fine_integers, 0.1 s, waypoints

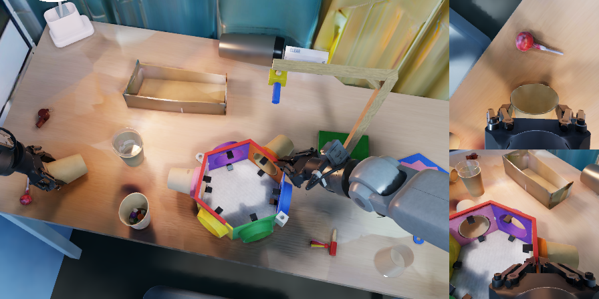R 547 -61 102, 34 57 -75, 86 -51 0, 8. L 449 465 32, 21 -26 -94, 77 64 -1, 70. Camera 120 -13 1089, 40 7 -91, 18 -98 0
54687,-6118,10162,-23027,-13096,-8748,792,44913,46535,3244,11979,25625,-2127,7004

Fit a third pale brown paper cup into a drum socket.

54560,-6008,10530,-22951,-13210,-8737,0,45216,46158,6331,11983,25596,-2106,2900
